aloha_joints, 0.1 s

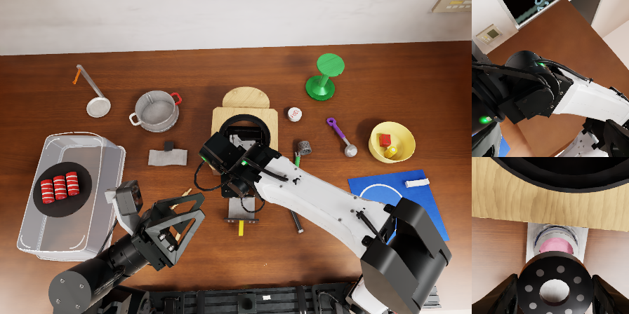R joints 47 104 76 -53 8 46, 269 1 89, 20 3 -98, 1 -100 -3, 52. L joints -14 18 16 21 43 -72, 165 84 333, 49 -84 24, -55 -9 83, 70. Camera 67 26 796, 36 -1 -93, -4 -100 0
[-0.237, 0.310, 0.273, 0.370, 0.746, -1.256, 0.73, 0.813, 1.823, 1.329, -0.926, 0.138, 0.809, 0.54]

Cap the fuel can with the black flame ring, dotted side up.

[-0.237, 0.310, 0.273, 0.370, 0.746, -1.256, 0.73, 0.814, 1.850, 1.324, -0.925, 0.176, 0.796, 0.11]
